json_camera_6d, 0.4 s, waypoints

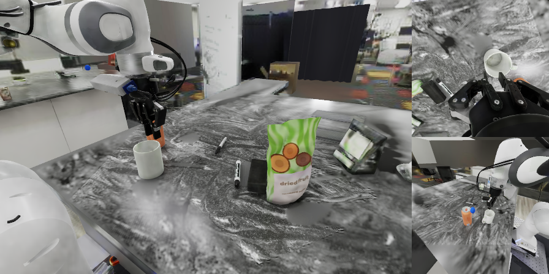R -153 -12 601, 7 89 46, -75 -25 61, 34. Camera 383, -5 -90 -44
{"arm": {"position": [-0.153, -0.012, 0.601], "rotation": [-0.659, 0.387, -0.645, -0.748, -0.254, 0.613], "gripper": 0.034}}

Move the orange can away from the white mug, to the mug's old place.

{"arm": {"position": [-0.191, -0.121, 0.694], "rotation": [-0.664, 0.352, -0.660, -0.746, -0.255, 0.615], "gripper": 0.077}}
